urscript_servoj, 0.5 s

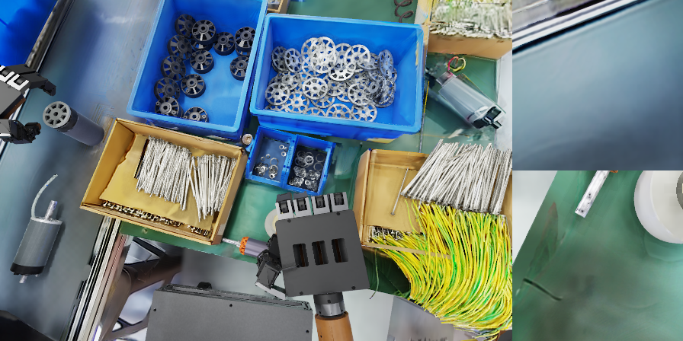R joints 141 -75 -5 97 -41 -97 -82, 448 -149 191, 12 15 -98, -93 37 -6, 14, tips -94 -82 141, -97 -114 144, -54 -103 134, -37 -90 42, -19 -109 34. L joints -96 -79 -144 93 -67 -55 -95, 655 514 169, 1 26 -97, 97 25 7, 85, tips -93 67 155, -128 155 153, -103 175 151, -37 90 39, -18 109 35. Camera 414 -128 766, 22 9 -97, 11 -99 -7
servoj([2.4643, -1.3117, -0.0825, 1.6949, -0.7212, -1.6979, -1.4307]) # right
rq_move(231) # right
set_thumb([-0.094, -0.082, 0.141]) # right
set_index([-0.097, -0.114, 0.144]) # right
set_middle([-0.054, -0.103, 0.134]) # right
set_ring([-0.037, -0.090, 0.042]) # right
set_little([-0.019, -0.109, 0.034]) # right
servoj([-1.6691, -1.3766, -2.5219, 1.6305, -1.1757, -0.9635, -1.6652]) # left
rq_move(112) # left
set_thumb([-0.093, 0.067, 0.155]) # left
set_index([-0.128, 0.155, 0.153]) # left
set_middle([-0.103, 0.175, 0.151]) # left
set_ring([-0.037, 0.090, 0.039]) # left
set_little([-0.018, 0.109, 0.035]) # left

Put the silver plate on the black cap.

servoj([2.4335, -1.3213, -0.0574, 1.6704, -0.7489, -1.6752, -1.4376]) # right
rq_move(233) # right
set_ring([-0.038, -0.091, 0.042]) # right
servoj([-1.6719, -1.3523, -2.5247, 1.6627, -1.1572, -0.9867, -1.7228]) # left
rq_move(114) # left
set_index([-0.128, 0.156, 0.153]) # left
set_ring([-0.037, 0.090, 0.040]) # left
